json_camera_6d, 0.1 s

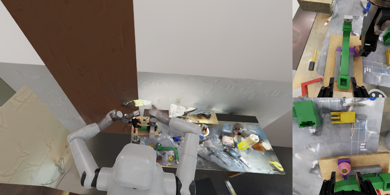R 47 313 1205, -4 66 75, -99 -10 3, 44. L -63 253 1211, 69 41 59, 11 75 -65, 34. Camera 1193, 2 -65 -76
{"right": {"position": [0.047, 0.313, 1.205], "rotation": [-0.093, 0.749, -0.656, -0.995, -0.096, 0.032], "gripper": 0.044}, "left": {"position": [-0.063, 0.253, 1.211], "rotation": [0.714, -0.513, -0.476, 0.107, 0.752, -0.650], "gripper": 0.034}}

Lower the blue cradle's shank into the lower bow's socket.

{"right": {"position": [0.057, 0.314, 1.195], "rotation": [-0.281, 0.720, -0.635, -0.959, -0.243, 0.150], "gripper": 0.044}, "left": {"position": [-0.063, 0.254, 1.211], "rotation": [0.714, -0.513, -0.477, 0.106, 0.752, -0.650], "gripper": 0.034}}
